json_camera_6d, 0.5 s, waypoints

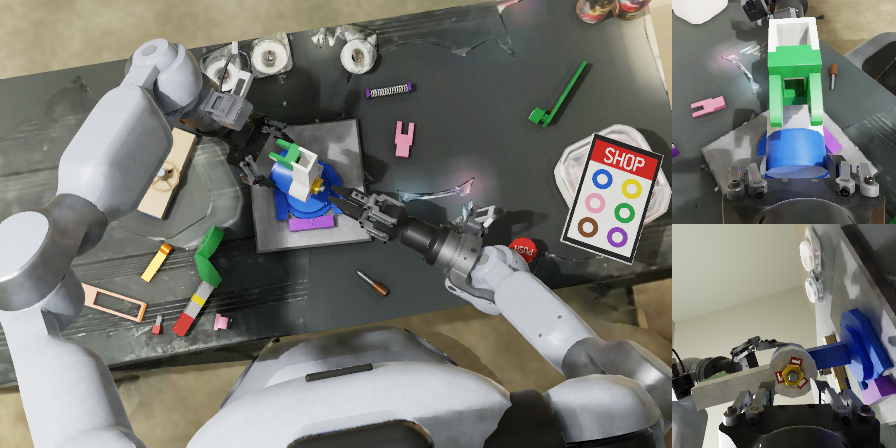R 1 -47 1404, -89 -44 9, -11 39 91, 41. L -82 -88 1411, 51 39 77, -45 88 -15, 64. Camera 1500, 0 -16 -99
{"right": {"position": [0.001, -0.047, 1.404], "rotation": [0.438, -0.805, 0.399, -0.107, 0.394, 0.913], "gripper": 0.041}, "left": {"position": [-0.082, -0.088, 1.411], "rotation": [0.731, 0.272, -0.625, -0.453, 0.879, -0.147], "gripper": 0.064}}

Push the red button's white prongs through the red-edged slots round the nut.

{"right": {"position": [0.064, -0.025, 1.402], "rotation": [0.499, -0.776, 0.386, 0.108, 0.498, 0.861], "gripper": 0.062}, "left": {"position": [-0.082, -0.088, 1.411], "rotation": [0.731, 0.271, -0.626, -0.453, 0.879, -0.147], "gripper": 0.022}}
